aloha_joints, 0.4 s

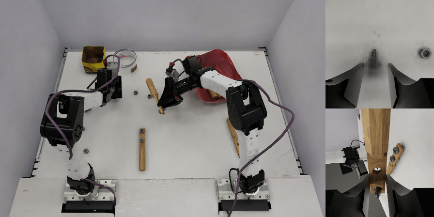R joints 23 123 88 -29 -62 29, 327 18 134, -19 89 -41, 13 -39 -91, 26. L joints -9 107 57 8 -4 -2, 450 246 48, 72 -3 -69, -3 -100 1, 43. Camera -164 18 978, 49 0 -87, -1 -100 0
[-0.157, 1.871, 0.994, 0.136, -0.070, -0.026, 0.46, 0.403, 2.154, 1.539, -0.509, -1.078, 0.504, 0.28]

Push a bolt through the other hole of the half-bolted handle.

[-0.156, 1.879, 1.001, 0.093, -0.091, -0.031, 0.47, 0.403, 2.154, 1.539, -0.509, -1.078, 0.504, 0.00]
